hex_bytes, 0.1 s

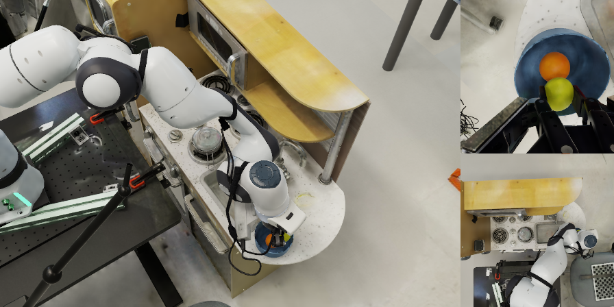R 139 1226 513, 18 98 0, -2 0 100, 35. Camera 1363, 0 84 54, 100 0 0

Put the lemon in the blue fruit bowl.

7FE7FB8148037F2801FF1
